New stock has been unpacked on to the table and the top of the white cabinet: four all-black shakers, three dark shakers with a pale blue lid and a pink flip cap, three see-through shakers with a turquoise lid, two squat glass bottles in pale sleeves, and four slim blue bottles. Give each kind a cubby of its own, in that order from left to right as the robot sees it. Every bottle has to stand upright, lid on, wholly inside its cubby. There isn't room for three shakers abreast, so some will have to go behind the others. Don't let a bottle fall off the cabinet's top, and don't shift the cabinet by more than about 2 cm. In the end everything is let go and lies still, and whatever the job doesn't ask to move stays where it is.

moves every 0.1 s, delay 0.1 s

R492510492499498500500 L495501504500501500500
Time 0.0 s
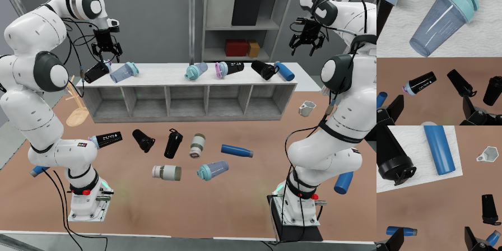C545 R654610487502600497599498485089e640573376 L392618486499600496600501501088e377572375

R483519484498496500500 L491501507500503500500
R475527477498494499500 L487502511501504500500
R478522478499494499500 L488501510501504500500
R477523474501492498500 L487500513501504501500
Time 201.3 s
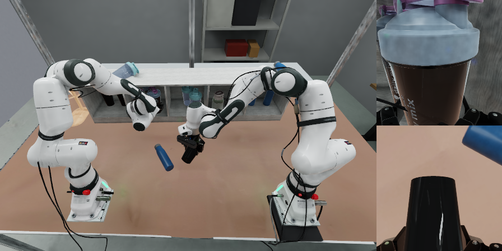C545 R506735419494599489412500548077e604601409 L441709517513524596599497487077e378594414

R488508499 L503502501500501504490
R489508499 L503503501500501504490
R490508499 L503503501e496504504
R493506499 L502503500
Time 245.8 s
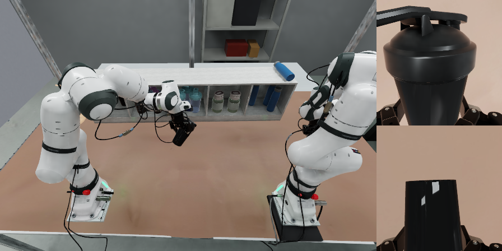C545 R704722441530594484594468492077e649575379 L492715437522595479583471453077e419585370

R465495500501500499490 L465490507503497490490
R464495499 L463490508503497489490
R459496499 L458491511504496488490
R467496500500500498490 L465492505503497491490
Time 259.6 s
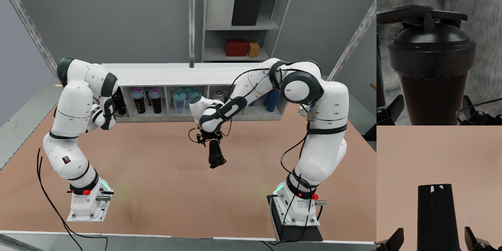C545 R539722425533594494594466499089e603585385 L373710513531522593595500469088e402594407

R504463505501527500500 L499498488
R510462512501528500500 L499497488
R514459516502528501500 L499495488
R518458519502528501500 L499494487
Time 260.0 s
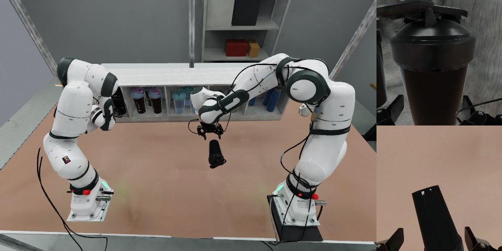C545 R540712429532594490591467473089e606582383 L372711512530523593595500469088e402594407

R520458519501527501500 L499493487
R516466512500521501500 L500493488
R516468512499520502500 L500493487
R518469513499521502500 L501492486
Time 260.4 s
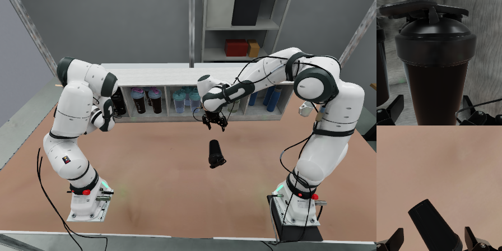C545 R546702437528595488581469451089e611579381 L371711511530523593595500470088e402594407

R517471511499519502500 L501492486
R520469514499519502500 L501492486e499493492
R521467515499520502500 L502491485e499492492
R520468514499519502500 L503492485
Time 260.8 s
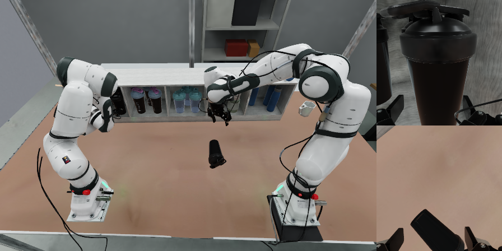C545 R552695443525596486571472436089e615577379 L370711509529522593595500470088e402594407

R522468516499520503500 L505493485
R523468516500520503500 L506493485501503501500
R523468516499519503500 L506493485501503501500
R524468516499519503500 L505492485501503501500
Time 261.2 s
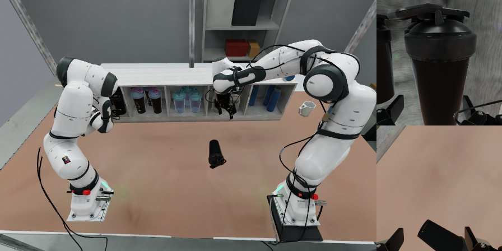C545 R560687451521596484558475422089e619575377 L369711508529522593596500470088e402594406

R524468517499519503500 L505492484
R525468517500520504500 L506492484
R526469518500520504500 L506492484500503500500
R526469517499519504500 L507492484500503500500
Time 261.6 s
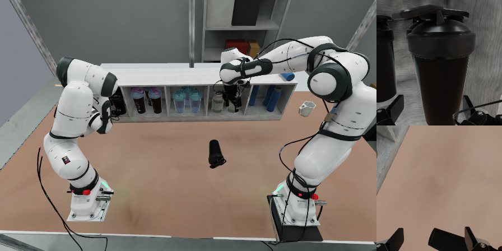C545 R569679459517597484542478412089e623574376 L368711506528522593596501471088e402594406

R526469517499519504500 L507491484501503500500e499491489
R516476510498514504500 L508491486501503500500e500491490
R516476511499514504500 L507491485501503500500
R518476512499515504500 L507492485
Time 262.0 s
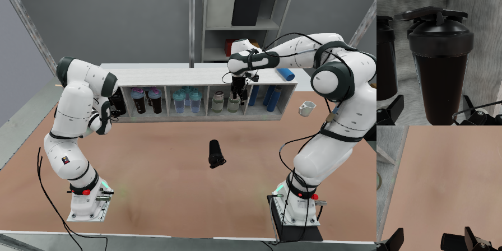C545 R578672466513598484527481406089e626573375 L368711504529522593596501470088e403594406

R522473515500517504500 L506492484
R517477511499513504500 L506492485
R519476512499513505500 L506491485500503500500
R520475513499515505500 L507491484500503500500
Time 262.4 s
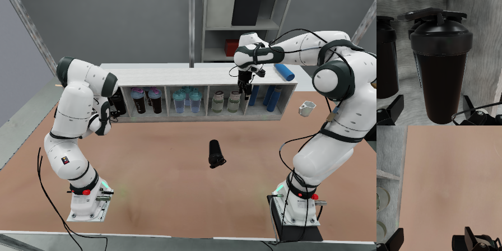C545 R586666472510598485513484402089e628573375 L367711503528522593596501471088e403593406

R523473516500517505500 L507490484500503500500
R518477511499513505500 L508490484501503499500
R518477512499513505500 L508489484501503499500e497489488
R519476513499514505500 L508489483501503499500e497489487
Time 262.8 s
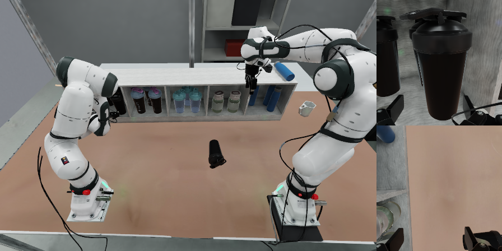C545 R595660478507599486500486401089e630573375 L366711501528523593596502470088e403593405

R523474517500516505500 L507489483501503499500
R517478513500513505500 L508490484500503499500
R518478514500514505500 L508491484
R519478516500515505500 L507490484
